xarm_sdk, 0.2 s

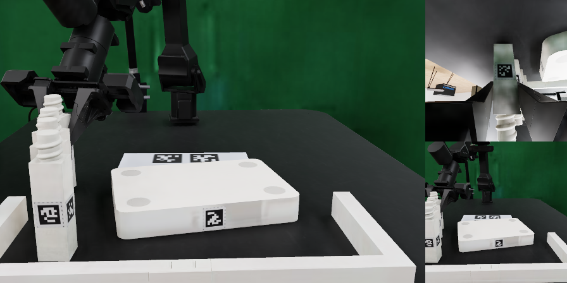R 404 -191 77, 66 -22 -72, 32 95 0, 26. Camera 1009 -67 230, -96 13 -26, 13 99 1
arm.set_servo_cartesian([403.8, -191.4, 76.7, 180.0, 44.3, 161.6])
arm.set_gripper_position(258)

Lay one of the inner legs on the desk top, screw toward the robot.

arm.set_servo_cartesian([403.3, -177.8, 95.7, 189.8, 43.6, 176.3])
arm.set_gripper_position(156)
